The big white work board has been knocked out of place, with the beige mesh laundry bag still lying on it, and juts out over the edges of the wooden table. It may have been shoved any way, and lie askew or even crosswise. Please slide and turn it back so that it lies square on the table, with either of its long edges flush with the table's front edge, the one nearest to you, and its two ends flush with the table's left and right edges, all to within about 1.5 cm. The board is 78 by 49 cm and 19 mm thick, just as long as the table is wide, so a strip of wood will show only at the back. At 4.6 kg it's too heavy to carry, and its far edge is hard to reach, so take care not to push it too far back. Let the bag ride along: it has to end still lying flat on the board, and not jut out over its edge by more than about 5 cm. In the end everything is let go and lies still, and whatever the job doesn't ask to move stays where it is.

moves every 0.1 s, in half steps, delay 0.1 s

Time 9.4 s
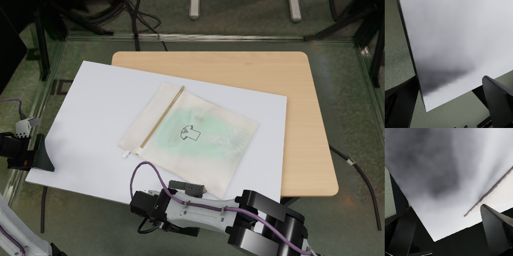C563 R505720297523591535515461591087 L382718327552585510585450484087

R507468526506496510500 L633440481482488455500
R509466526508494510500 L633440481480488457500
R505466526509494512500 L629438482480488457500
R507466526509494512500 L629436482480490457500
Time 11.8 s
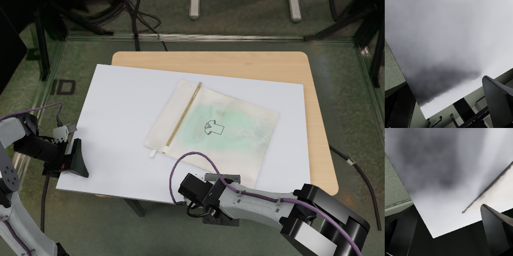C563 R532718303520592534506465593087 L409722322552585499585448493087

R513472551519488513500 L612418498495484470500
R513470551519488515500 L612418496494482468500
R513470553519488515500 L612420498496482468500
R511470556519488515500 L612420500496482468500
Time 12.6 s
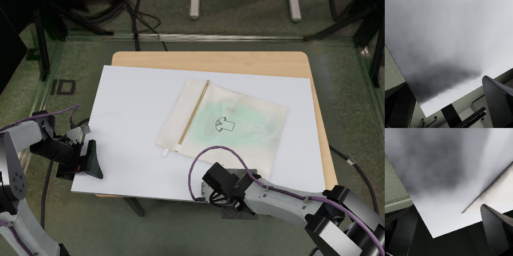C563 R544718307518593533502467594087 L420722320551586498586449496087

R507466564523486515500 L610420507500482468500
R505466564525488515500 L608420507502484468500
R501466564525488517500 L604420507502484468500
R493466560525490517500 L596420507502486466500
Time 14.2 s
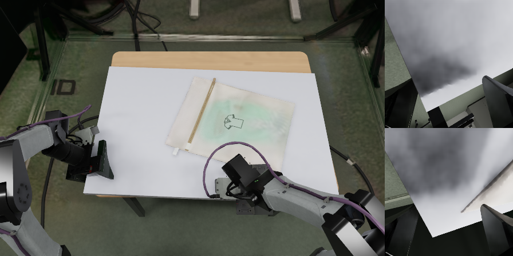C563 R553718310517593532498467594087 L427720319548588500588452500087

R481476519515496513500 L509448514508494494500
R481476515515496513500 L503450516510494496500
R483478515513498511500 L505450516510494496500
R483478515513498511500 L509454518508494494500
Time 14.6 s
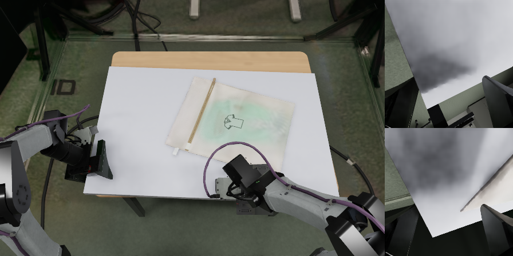C563 R553717310516593533498467594087 L427719319548588501588452500087

R483480515513498511500 L511458517508494494500
R483480517513496511500 L513460517508496494500
R483480515513496511500 L513462517508496494500
R483480515513498511500 L513460517508496494500
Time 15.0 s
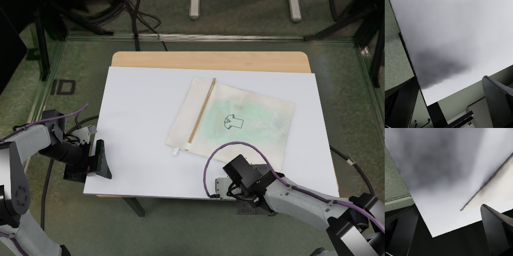C563 R553717310516593534499466594087 L426718319548588501588452501087

R483484515510498509500 L513462517508496496500
R485490515508498508500 L513468515508496494500
R487492515508498506500 L515478513508498492500
R487494515508498506500 L516494507504500492500
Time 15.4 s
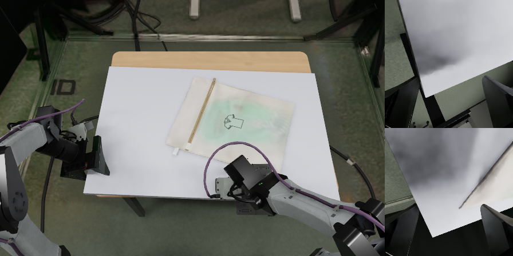C563 R553716310514592536499464593087 L426714320547588504588453502087

R489494515506498506500 L514504503502500492500
R489494515506498506500 L514504503502500492500
R491494514506498506500 L514504503502500494500
R491494514506500506500 L514504503502500492500
R489494515506500506500 L514504503502500492500
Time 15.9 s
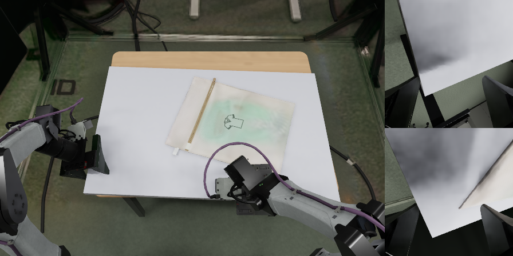C563 R553715310513592536499464593087 L426713321547588505588453502087

R491496514504500504500 L514504503502500492500
R491496514504500504500 L514504503502500494500
R491496514504500504500 L514504503502500494500
R491496512504500504500 L514504503502500494500
R489496513504498504500 L514504503502500494500
R489496513504500504500 L514504503502500494500
R496500498504504504500 L496510502502506494500
R503504484504510504500 L478514501502510494500
R503504486504510504500 L484514503502510494500
R504504492504508502500 L488518501500510498500
R508506500502508500500 L494528492496510504500
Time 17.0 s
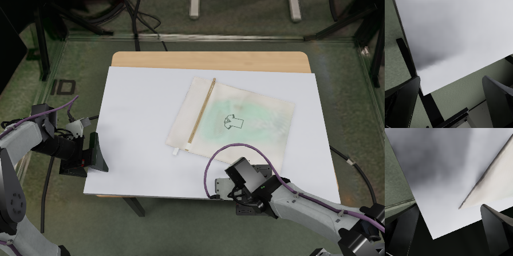C563 R552715310511592538500461592087 L426710322553585508585447500087

R508506506502508500500 L491538484493510510500
R501496518510508502500 L489538479489508511500
R493488530518508503500 L485538477488506509500
R490482541524508505500 L485538473484504507500
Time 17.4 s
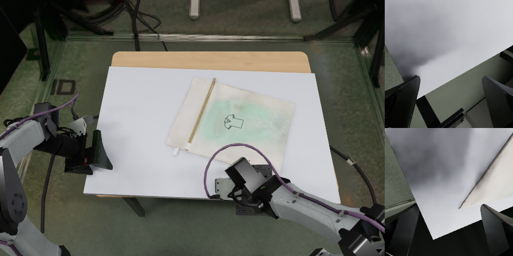C563 R552715310511592539500461592087 L430709323558581508582442497087

R488474551528510505500 L487538471484504507500
R489468561534510504500 L486540469482504507500
R487462569538510504500 L488540469482504509500
R486458575542510506500 L488542469480504509500
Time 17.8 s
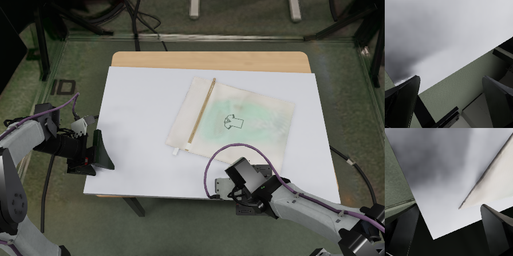C563 R552715310511592539500461592087 L433707322563577507577437498087

R484454581544510506500 L486544469481504511500
R486452587544508506500 L485548471483504513500
R489450593546506506500 L483548473485502515500
R491448597546506506500 L481550475487502517500
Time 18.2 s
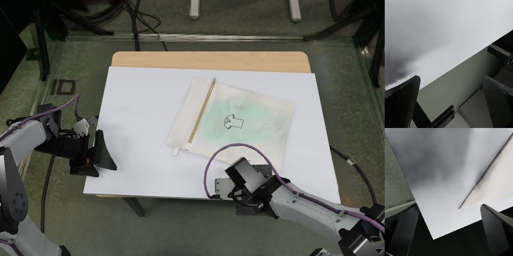C563 R552715310511592539500461592087 L435706321566575505575434500087

R493448600546504506500 L481552475487502519500
R493448602546502506500 L479554475487502521500
R493448602546502506500 L479554475489500521500
R495448602544502506500 L479554477491500520500
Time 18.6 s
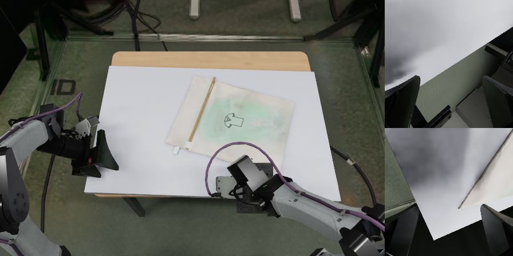C563 R553715312510591540500460592087 L437705320567574503574433502087

R495446602544502504500 L477552481493500520500
R497446600544502504500 L475550487497502522500
R497448598544502504500 L476548491499502522500
R497448594542504504500 L473548489499502522500
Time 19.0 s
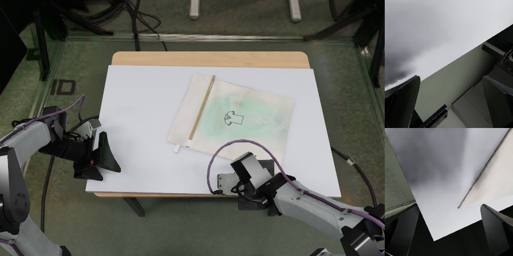C563 R554714315509591542499458591087 L438706318567574501574433506087

R494450588540504502500 L471548489501504522500
R492452582538504502500 L470546491501504522500
R492454578538506502500 L468546492503504522500
R494458572534506502500 L464548494503504524500
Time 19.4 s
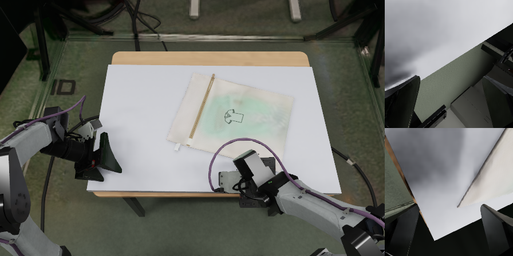C563 R554714316508590543499457590087 L439707318567574501574433506087

R495464564530504503500 L462550496505504526500
R498476546520504501500 L450548502508506532500
R501486530512504499500 L442548507508506536500
R505494518506504500500 L438548507508506538500
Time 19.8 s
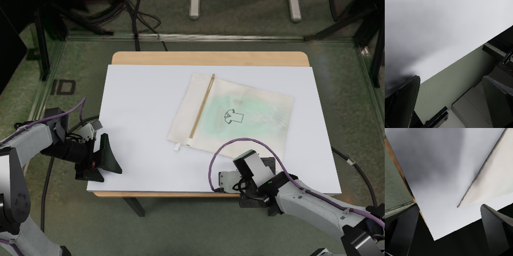C563 R554714316508590543499457590087 L438708318566575502575434506087

R507498514504504498500 L440546507508508538500
R508500504502504498500 L440542507510506536500
R510502496498504496500 L438538509510506534500
R512504491496504496500 L438536509508504532500
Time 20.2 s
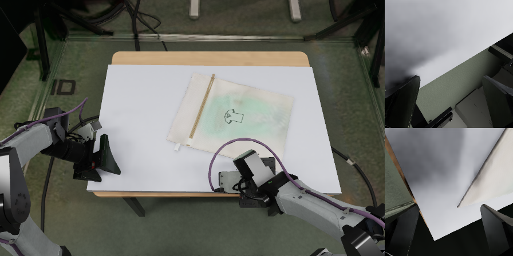C563 R554714316508590543499457590087 L436710318563578502578437504087

R513504485496504496500 L436534509508504532500
R513506479494504494500 L434534509508504532500
R515508473492504494500 L434534509508506532500
R518510469490504494500 L434532511508506534500
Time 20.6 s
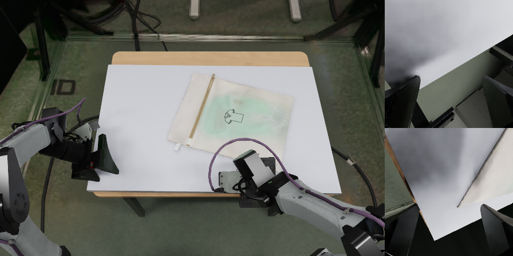C563 R554714316508590543499457590087 L435710319562578503578438504087

R520510467490504494500 L436532509508506534500
R520512467488504493500 L440532509508506532500
R520514467488504493500 L442532507506506532500
R520514469488504491500 L442532507506506532500
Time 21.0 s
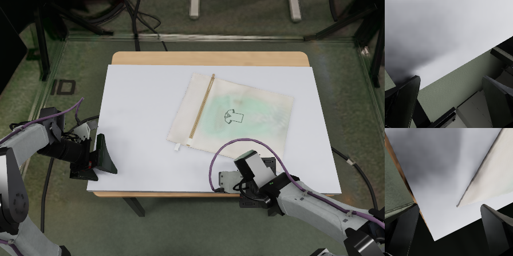C563 R554713316507590544499456590087 L434710319561579504579439504087

R522514467488504491500 L442532507506506532500
R522514469488504491500 L442532507506506532500
R522514469488506491500 L446532507505506530500
R520514469488504491500 L454530504503506528500
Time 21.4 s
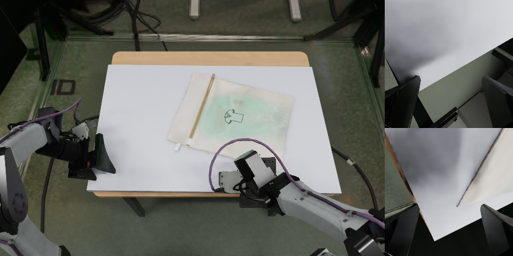C563 R554713316507590544499456590087 L432710320560580505580440503087

R520514469488504491500 L460530502501504526500
R520514469488504493500 L464528500499504524500
R521514471488504493500 L464528500499504524500
R519512473488504493500 L466528500499502524500
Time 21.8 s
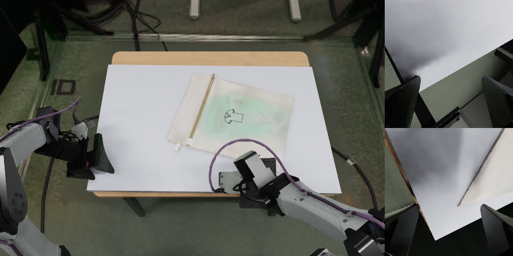C563 R554714315508590543500456590087 L431710320559580505581441501086

R515508479490502494500 L468528498499502522500
R509506488494500496500 L468526498499502522500
R506504492 L470526497499502522500
R504502496 L470526497499502522500
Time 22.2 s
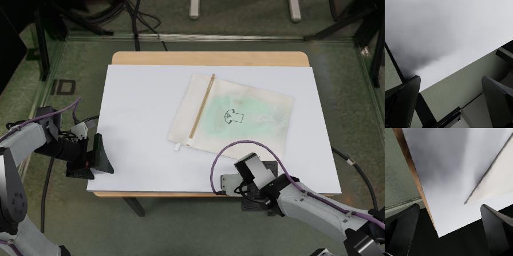C563 R556715313510591540500459591087 L431710320559581505581441501086

L470526497499502522500
L470526497499502520500
L470526499499502520500
L470526497499502520500
L470526497499502520500
L470526497499502520500
L470526497499502520500
L474512497499502520500
L476496497499502520500
L469498512498502532500
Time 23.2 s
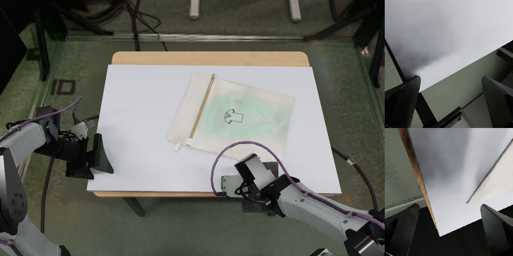C563 R556715312511591540500460592087 L430710320557582505582443500086

L463498528498502540500
L467500522496500532500
L472508501491498520500
L483524481485496511500
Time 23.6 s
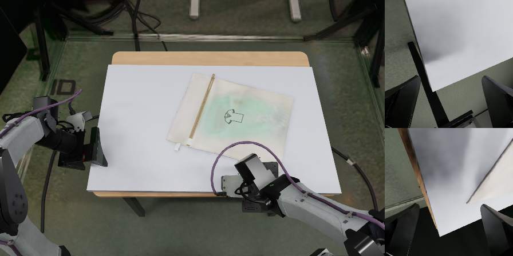C563 R556715312511591540500460592087 L424709326544589510590456495086

L491532478484496507500
L497532478484496503500
L501536478486496503500
L505536480486496503500
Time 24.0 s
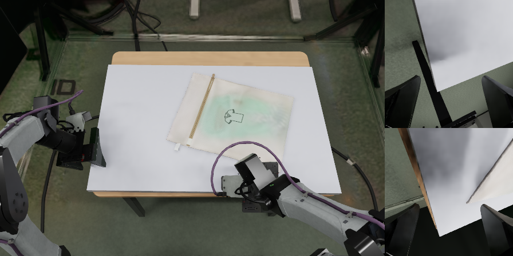C563 R556715312511591540500460592087 L423711326542590509591459495086

L509536478486496503500
L515536475484496501500
L519534473484496501500
L515530475484494501500
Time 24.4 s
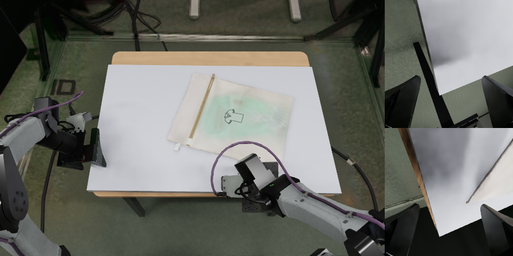C563 R556715312511591540499460592087 L422712327541591510591459494086

L515526475484494501500
L513524475484494501500
L513524473482494501500
L513524471482494501500
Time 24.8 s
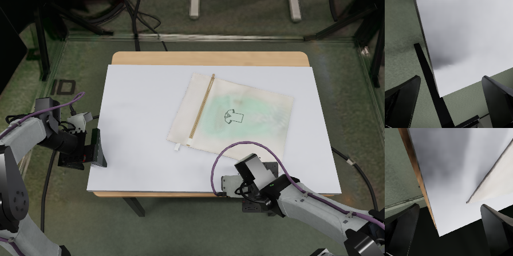C563 R556715312511591540499460592087 L423713327541591510591459494086

L511520475484496501500
L505510484490496500500
L502502492
L502500494
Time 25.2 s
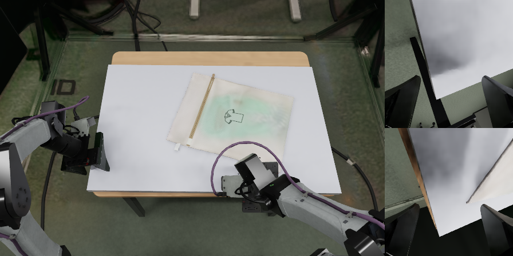C563 R556715312511591540499460592087 L424716324541591505591459498086

L500500496
L500498498
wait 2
L508496500
L516496501
L524494499
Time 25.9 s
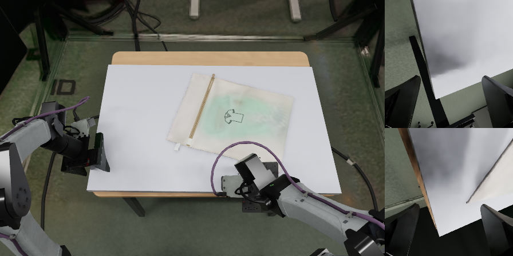C563 R556715312511591540499460592087 L425716324541591505591459499086

L530494499500500498500
L532490494498498490500
L532484492497498482500
L541480486493496476500
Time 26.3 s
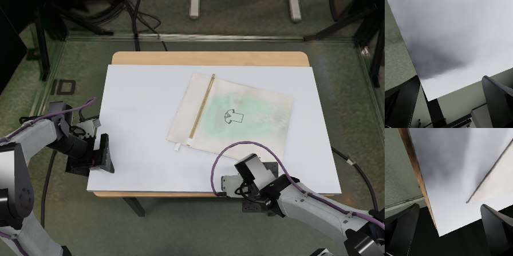C563 R556715312511591540499460592087 L428716323540591503591460499087

L553476475489494471500
L564472465482494465500
L574468454476492459500
L580468450476492459500
L585466446474492457500
L585468446474492459500
L587468444474492459500
L589468444474492459500
L591468441474492459500
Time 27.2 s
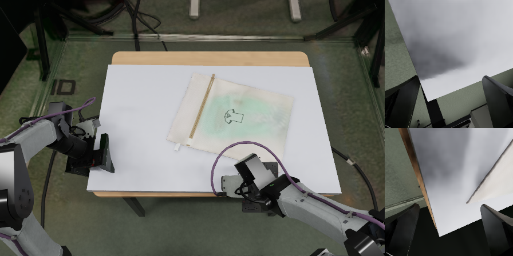C563 R556715312511591540499460592087 L428716323540591503592460500087

L591468441474494457500
L593468439474494457500
L591468439472494457500
L591468439472496457500
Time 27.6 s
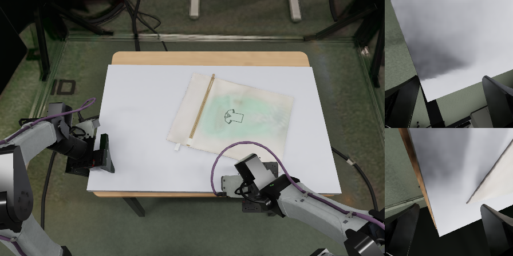C563 R556715312511591540499460592087 L428716323540592505592460500087

L585472444474496461500
L580474448476498463500
L562480461483498473500
L549486472489500479500
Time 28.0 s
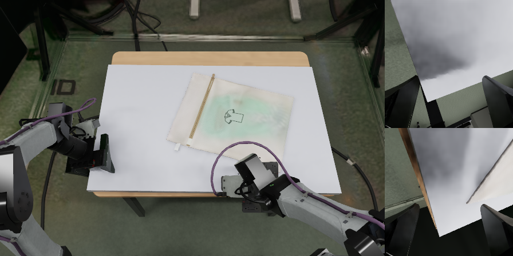C563 R556715312511591540499460592087 L428716323539592505592461500087

L539488480493502484500
L539488480493502484500
L529490483495500486500
L519488485495500488500
L513488487497500488500
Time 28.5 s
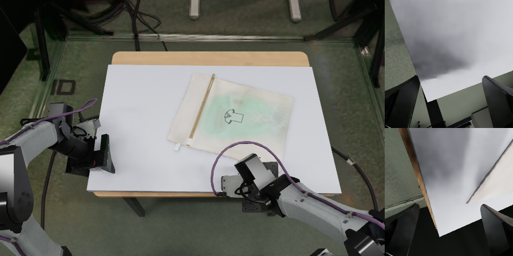C563 R556715312511591540499460592087 L428717323538592505592462500087

L509488490498500490500
L504488492498498490500
L500488492500498492500
L496490494500500494500
L494490494
L496490494
L498488496
L500490496
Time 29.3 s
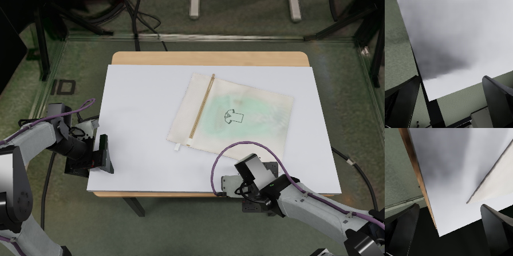C563 R556715312511591540499460592087 L427717323538592505592461501087

L500490496
L500490496
L500490496
L502490498
L504490500
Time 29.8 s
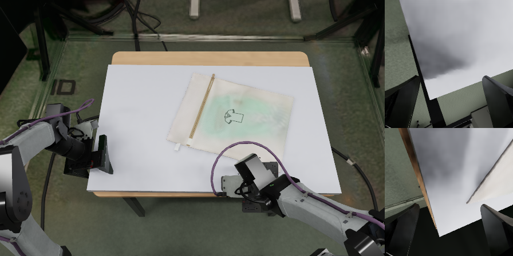C563 R556715312511591540499460592087 L427716322539592504592461501087

L504492502
L502492504
L500494506
L498494506
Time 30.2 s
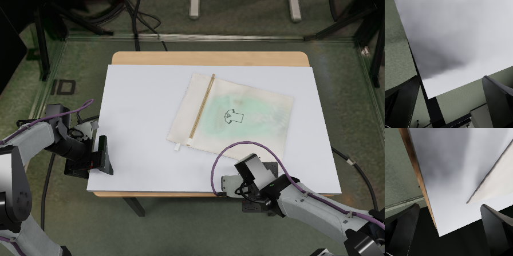C563 R556715312511591540499460592087 L427716321541591503591459500087

L498494506
L498494506
L498494506
L498496506
L498496506
L498496506
L498498504
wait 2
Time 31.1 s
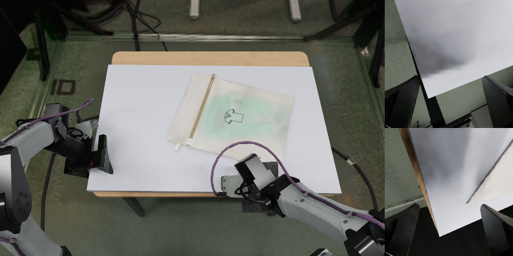C563 R556715312511591540499460592087 L427715322541591504591459500087

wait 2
L508502508
L517502513500502498500
L528496509498502490500
L538494496493500480500
L551494477485498475500
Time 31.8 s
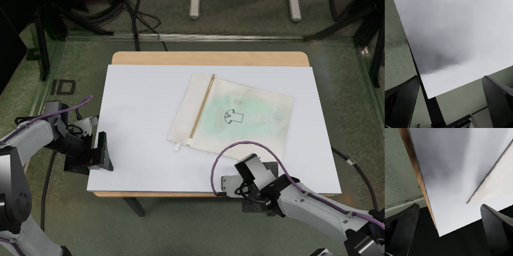C563 R556715312511591540499460592087 L427714324541591506591459499087

L560494465477498471500
L572490452470496465500
L583484442466496460500
L589484438464494458500
L595482433462494456500
L597484431464494458500
L599484431464494458500
L603484429464492458500
L605484427464492458500
L607484427464492458500
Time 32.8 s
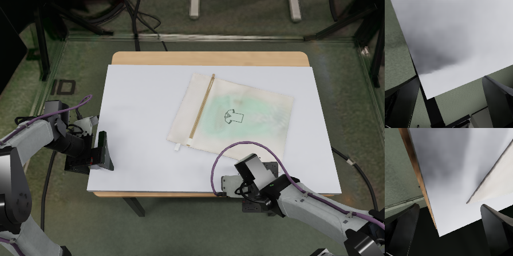C563 R556715312511591540499460592087 L428714324542590507591458499087

L608484425464494458500
L608484425464494458500
L609486427466494458500
L605484429466494458500
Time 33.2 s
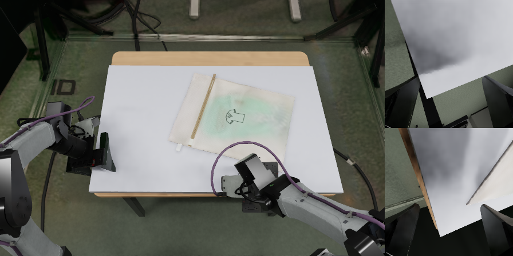C563 R556715312511591540499460592087 L430714323542591507591458500087

L601484431466494458500
L599486433466496458500
L597486435466496458500
L589490440470496461500
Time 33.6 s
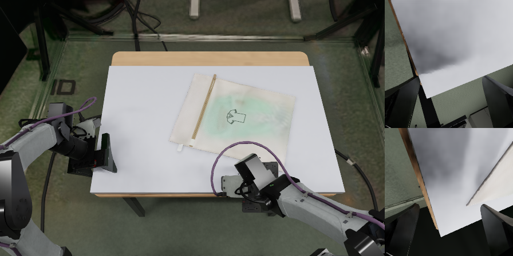C563 R556715312511591540499460592087 L431714322542591507591458500087

L583494444472496465500
L566500457479498475500
L550506465485500483500
L541510474489500489500
L539512476489500489500
L527512479492500490500
L519512479492498492500
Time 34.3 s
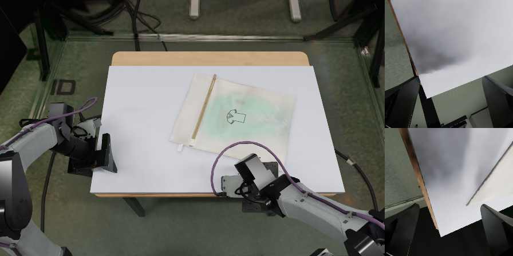C563 R556715312511591540499460592087 L431714322541591507591459500087

L513512481492498494500
L507512484494498496500
L503512484494498496500
L497512486494498498500
L495514486
L491514486496498500500
L493514486
L497514486
L501514486
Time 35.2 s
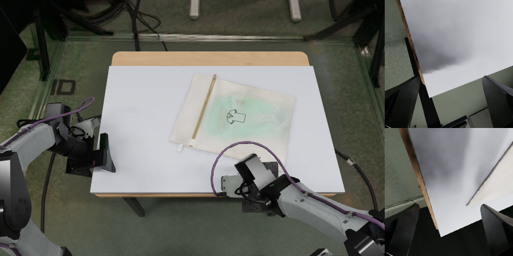C563 R556715312511591540499460592087 L429714323541591508591459501087

L501514486
L501514486
L501514486
L501512488
L502510492
L500508498
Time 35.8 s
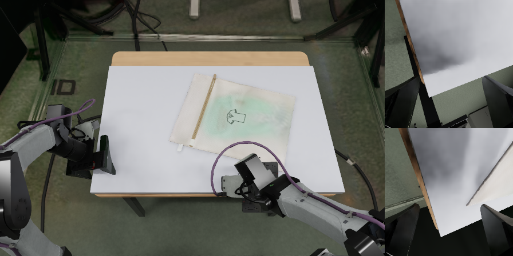C563 R556715312511591540499460592087 L429715321541591506591459501087

L500506500
L500504502
L500504502
L500504502
L500504502
L500504502
hold
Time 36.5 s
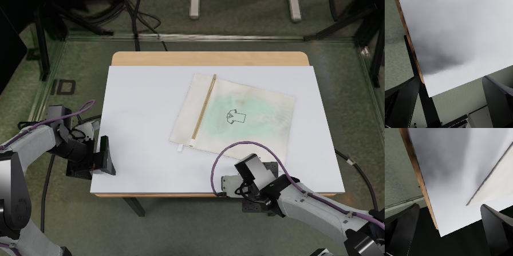C563 R556715312511591540499460592087 L429715321541591506591459501087

hold
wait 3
R500488496 L492492498
R502474490 L484480499
R511442489 L472452499
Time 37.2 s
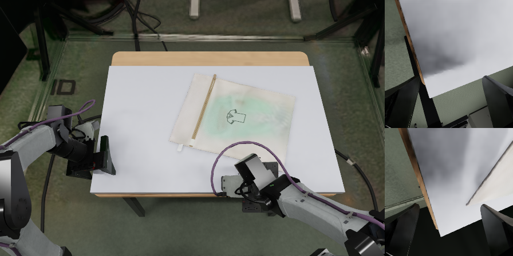C563 R557714312510591540500460592087 L429715321541591506591459501087

R520416491 L462422500
R528398495 L460396498
R534390498 L463382490
R538404492494498496500 L473382475
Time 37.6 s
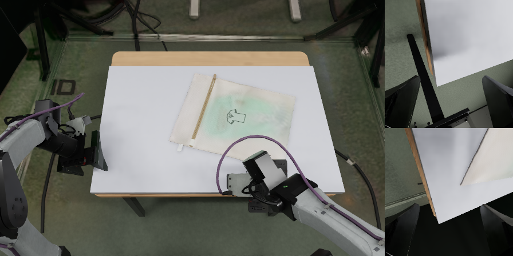C563 R559704310510591541500459591087 L424710322541591506591459502087

R537418484492496494500 L478386469
R529442483490496494500 L486410467
R521458485492496496500 L490428468
R510474492494496498500 L497448472
